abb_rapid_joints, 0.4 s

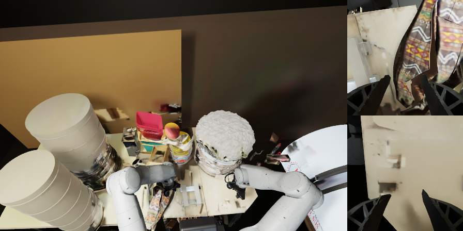R joints 44 -43 -85 -108 44 16 35, 340 -330 99, 0 0 -100, 100 -1 0, 50. L joints 151 75 -121 -100 6 -29 -30, 386 98 118, -1 -1 -100, 19 98 -1, 48. Camera -63 68 1275, 70 -4 -71, -9 -100 -3
T_ROB_R: MoveAbsJ [44.1,-43.3,-85.2,-107.6,44.3,15.9,35.4], vmax, fine, tool0;
T_ROB_R: g_MoveTo 50.2;
T_ROB_L: MoveAbsJ [151.0,74.8,-121.4,-99.6,6.5,-29.3,-30.5], vmax, fine, tool0;
T_ROB_L: g_MoveTo 47.6;

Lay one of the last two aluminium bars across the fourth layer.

T_ROB_R: g_MoveTo 50.5;
T_ROB_L: MoveAbsJ [148.7,54.7,-116.1,-100.9,42.2,-42.9,-15.5], vmax, fine, tool0;
T_ROB_L: g_MoveTo 48.4;
